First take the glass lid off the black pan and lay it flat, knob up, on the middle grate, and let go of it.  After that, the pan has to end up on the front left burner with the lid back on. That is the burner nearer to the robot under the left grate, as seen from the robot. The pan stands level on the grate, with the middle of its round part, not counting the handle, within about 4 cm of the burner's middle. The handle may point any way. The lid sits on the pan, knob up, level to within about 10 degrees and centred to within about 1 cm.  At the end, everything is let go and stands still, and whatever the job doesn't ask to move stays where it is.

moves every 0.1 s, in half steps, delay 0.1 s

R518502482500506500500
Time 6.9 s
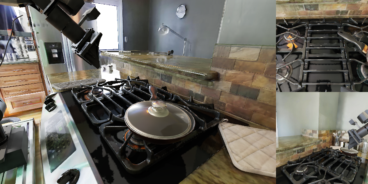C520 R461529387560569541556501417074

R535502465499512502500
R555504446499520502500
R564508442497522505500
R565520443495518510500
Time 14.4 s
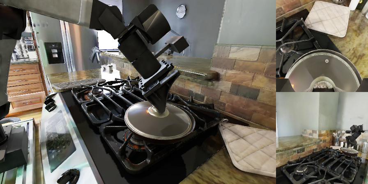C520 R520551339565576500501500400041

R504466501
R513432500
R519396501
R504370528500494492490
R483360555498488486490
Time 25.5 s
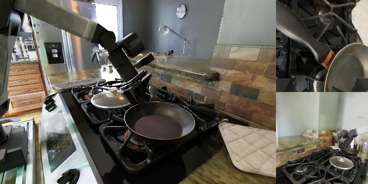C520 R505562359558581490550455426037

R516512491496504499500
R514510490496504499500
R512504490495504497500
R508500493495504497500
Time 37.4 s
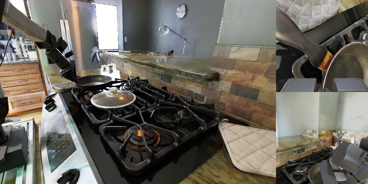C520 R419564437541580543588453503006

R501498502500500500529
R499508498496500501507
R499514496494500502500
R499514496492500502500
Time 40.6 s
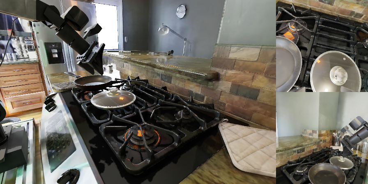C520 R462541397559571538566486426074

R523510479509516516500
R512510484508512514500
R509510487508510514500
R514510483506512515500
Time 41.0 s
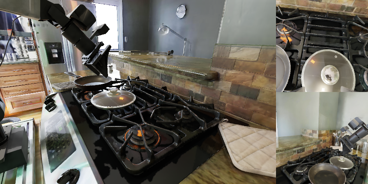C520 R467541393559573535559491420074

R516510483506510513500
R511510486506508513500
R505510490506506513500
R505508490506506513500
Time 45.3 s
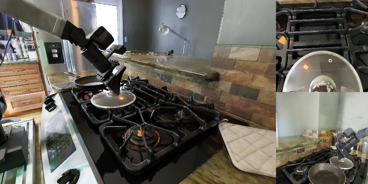C520 R478558392556576533551499414074

hold
hold
R498502501498500501460
R498502499498500501460
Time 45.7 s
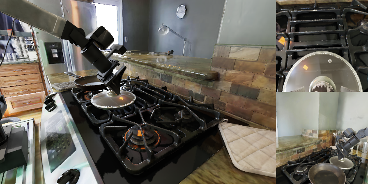C520 R478558392556576533551499414060

R498502501498500501460
R498500499498500501460
R498502499498500501460
R498500499498500501460
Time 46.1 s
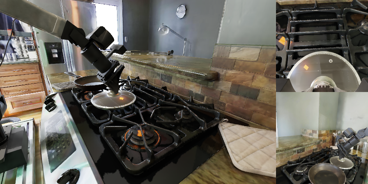C520 R478558392556576533551499414040

hold
R499480498
R499458498
R499418498
R502380499
R505348515502498493490
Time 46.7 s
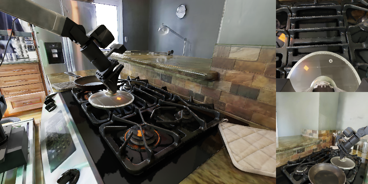C520 R476554391552580530551499414040

R501334531505494488490
R479376550505488490490
R456424563503482495490
R441466569500480500490
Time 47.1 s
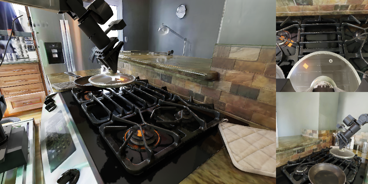C520 R475535398554577536556499417040

R441476569500482500490
R453468574504484493490
R464460577509484487490
R467456580511484486490
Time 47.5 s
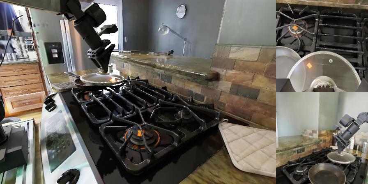C520 R464539406544581538565499424040

R468458582511486486490
R471458586513486486490
R470454588514486485490
R470450590516486485490
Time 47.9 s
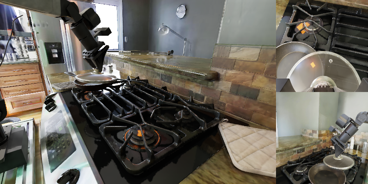C520 R453542418538583541575499433040

R474448589516488485490
R490444572518492484490
R496446566519494486490
R500446558519496486490
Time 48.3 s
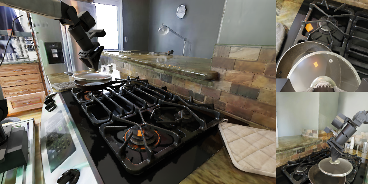C520 R446542427534583544580499440040

R499444561519496486490
R497444559519494486490
R498444557519494486490
R503444551519496486490
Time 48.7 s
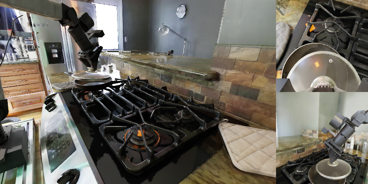C520 R443543431533583545582499443040

R506444548519498486490
R505444546519498486490
R505444546519498486490
R505444546519498488490
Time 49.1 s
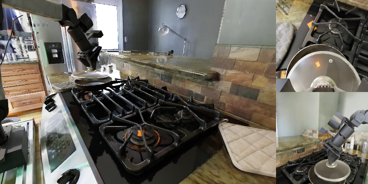C520 R441543434532583546583499445040

R510444541519500488490
R513444538519502488490
R512444534519502488490
R514444533519502488490
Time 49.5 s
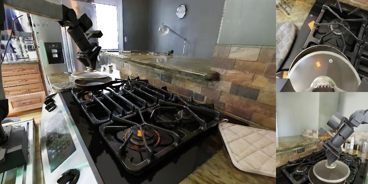C520 R441543435532583546584499445040

R514444533519502488490
R514444533519502488490
R511448530517500489490
R509462522514500490490
R506478513508500493490
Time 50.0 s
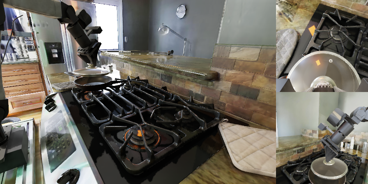C520 R442538438534579551584499445040

R505488503505500496490
R502492499
R502492499
R501494498
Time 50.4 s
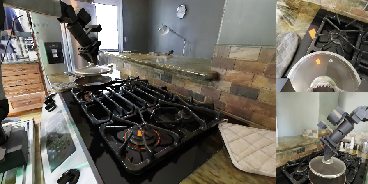C520 R443537440536577552584498445040

R501494496
R501494496
R499496496
R499496496
R499496496
R499496496
R497498497
hold
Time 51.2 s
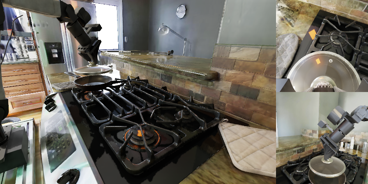C520 R443536440536576553584499445040

R499504498
R499508498
R498508499
R498508499
R499530498
R499548498
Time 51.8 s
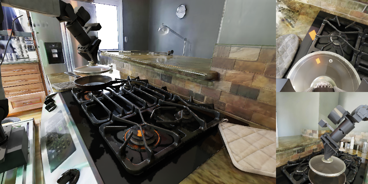C520 R443536440537576554584499445040

R498546499
R499540502
R504526507
R505522511
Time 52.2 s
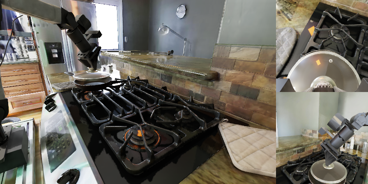C520 R442545438535578551584498445040

R505518509504500499490
R502512508
R502510508
R502514506
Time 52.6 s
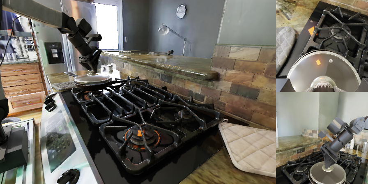C520 R442548439536577552584498445040

R501518502
R501518502
R499514504
R499508504
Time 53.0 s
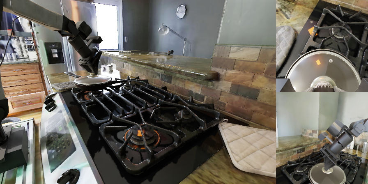C520 R442551439536577552584498445040

R501504504
hold
R500504500
R498504501
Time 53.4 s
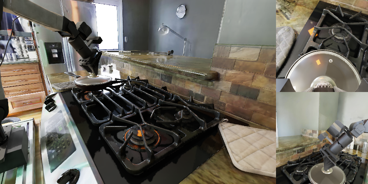C520 R442551439536577553584498445040

R498504501
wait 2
R500502500501500502534
R498502501501500502534
R498502501501500502533
R496510493495500504513
R494518487491500505500
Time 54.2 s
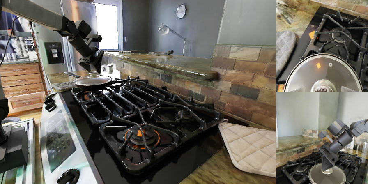C520 R443548441538574556584499445074

R494520487491500505500
R494520487491500505500
R494520487491500505500
R487502477491500505500
R483484470493500504500
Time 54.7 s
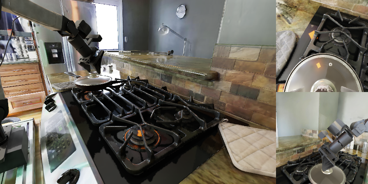C520 R443549440537575555584499445074

R472448456495500504500
R465412446
R460380437
R460364437506502498500
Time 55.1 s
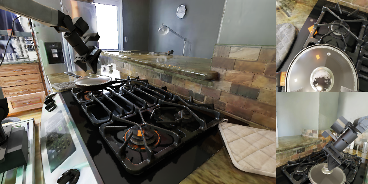C520 R439542432535578551584498445074

R470402455
R478450473
R483494486495500504500
R488508495493500504500
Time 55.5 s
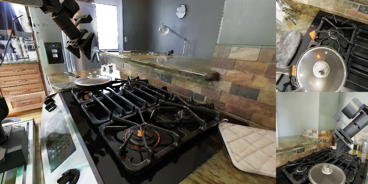C520 R436529427537576554583499445074

R492502500
R493500504
R495498506
R500498506
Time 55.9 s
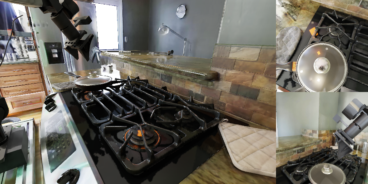C520 R434529426535577553584499445074

R504498507
R506500505
R505502503
hold
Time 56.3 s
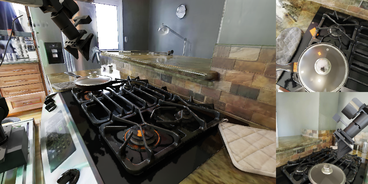C520 R435529427535577553584500445074

hold
hold
hold
hold
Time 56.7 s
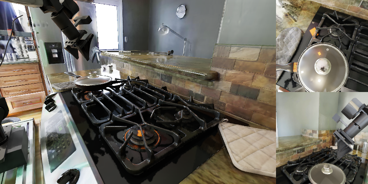C520 R435529427535577553584499445074

hold
hold
hold
hold
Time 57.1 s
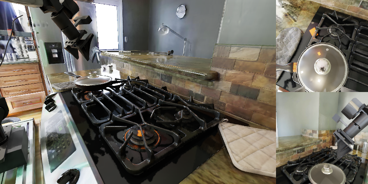C520 R435529427536577553583499445074

hold
hold
hold
hold
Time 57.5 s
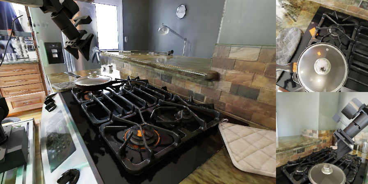C520 R435529427536577553583499445074

done
